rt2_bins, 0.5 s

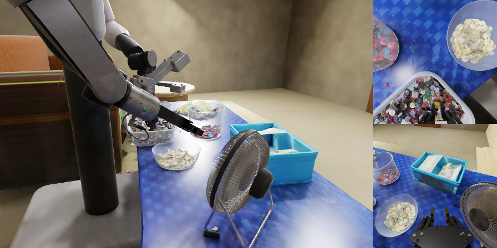R 259 -341 173, 79 24 -56, 28 -96 -2, 22. L 211 12 62, 8 -6 -100, -69 -73 -1, 12. Camera 60 -903 396, 28 90 -33, 95 -30 0

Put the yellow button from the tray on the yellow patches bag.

0 128 128 128 128 128 128 179 183 196 148 125 124 177 220
